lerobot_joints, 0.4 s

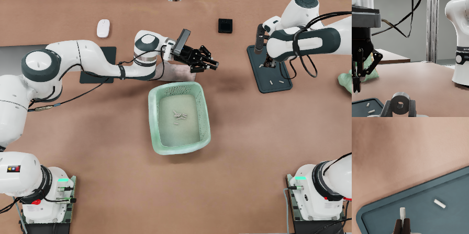R joints 17 10 0 -134 1 145 -63, 494 -381 105, 0 1 -100, 98 -21 0, 5. L joints 1 93 -70 -74 -22 135 117, 465 -145 147, -41 -91 0, -91 41 0, 21. Camera -94 18 1035, 35 0 -94, -1 -100 -1
{"right_j1.pos": 16.5, "right_j2.pos": 10.3, "right_j3.pos": -0.3, "right_j4.pos": -134.4, "right_j5.pos": 1.3, "right_j6.pos": 145.1, "right_j7.pos": -62.6, "right_grip.pos": 5, "left_j1.pos": 1.3, "left_j2.pos": 92.7, "left_j3.pos": -70.5, "left_j4.pos": -74.2, "left_j5.pos": -22.2, "left_j6.pos": 134.7, "left_j7.pos": 117.0, "left_grip.pos": 24}

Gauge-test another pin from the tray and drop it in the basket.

{"right_j1.pos": 27.6, "right_j2.pos": 4.2, "right_j3.pos": 5.0, "right_j4.pos": -131.9, "right_j5.pos": -1.0, "right_j6.pos": 135.8, "right_j7.pos": -10.7, "right_grip.pos": 0, "left_j1.pos": 1.3, "left_j2.pos": 92.7, "left_j3.pos": -70.5, "left_j4.pos": -74.2, "left_j5.pos": -22.2, "left_j6.pos": 134.7, "left_j7.pos": 117.0, "left_grip.pos": 0}
